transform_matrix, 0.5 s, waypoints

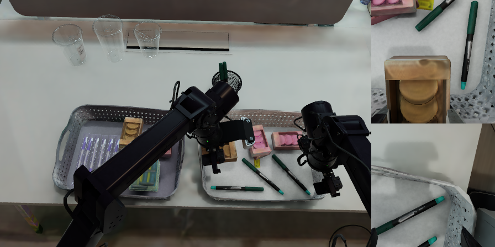R 315 -327 111, 4 -26 -96, -98 -18 0, 71. L 361 -76 119, 4 -30 -95, -100 -10 -2, 51. Camera 16 5 870, 49 0 -87, 3 -100 1
right matrix: 0.176 -0.983 0.044 0.315 -0.947 -0.181 -0.265 -0.327 0.268 0.005 -0.963 0.111; gripper: 0.071
left matrix: 0.088 -0.995 0.043 0.361 -0.950 -0.097 -0.297 -0.076 0.300 -0.015 -0.954 0.119; gripper: 0.051

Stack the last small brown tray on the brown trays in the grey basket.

right matrix: 0.826 -0.452 0.336 0.354 -0.446 -0.890 -0.100 -0.264 0.344 -0.067 -0.937 0.112; gripper: 0.073
left matrix: 0.662 -0.735 0.148 0.392 -0.716 -0.678 -0.164 0.032 0.221 0.003 -0.975 0.140; gripper: 0.045
